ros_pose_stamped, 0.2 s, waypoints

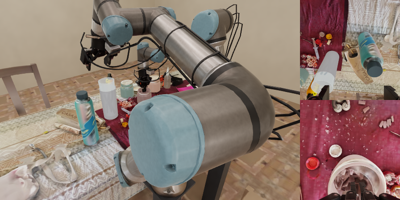R 575 -88 102, 0 0 -100, -2 100 0, 9. L 371 314 425, 47 -1 -88, -3 100 -2, 87. Camera -324 626 688, 66 -56 -50, -65 -76 0
right_pose: {position: {x: 0.5754, y: -0.0883, z: 0.1019}, orientation: {x: 0.009, y: -1.000, z: 0.001, w: 0.002}}
right_gripper: {position: 0.0085}
left_pose: {position: {x: 0.3709, y: 0.3144, z: 0.4254}, orientation: {x: -0.017, y: 0.970, z: -0.007, w: 0.243}}
left_gripper: {position: 0.0875}

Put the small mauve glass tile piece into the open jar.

right_pose: {position: {x: 0.5752, y: -0.0876, z: 0.0969}, orientation: {x: 0.009, y: -1.000, z: 0.001, w: 0.002}}
right_gripper: {position: 0.0002}
